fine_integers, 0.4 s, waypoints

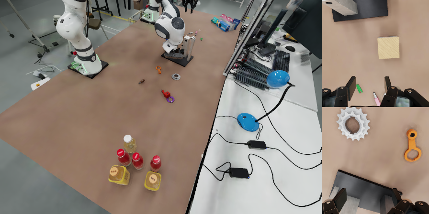R 549 -191 130, -13 45 -88, -94 -35 -3, 83. L 477 262 289, 11 4 -99, -97 20 -10, 54. Camera 834 -1081 767, -20 53 -83, 89 44 6
54940,-19143,13029,-22960,15804,5394,8281,47728,26244,28932,-19209,23456,-630,5432

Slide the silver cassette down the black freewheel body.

60037,-22945,8317,-25038,16711,2247,8318,47733,26244,28933,-19188,23469,-628,5467
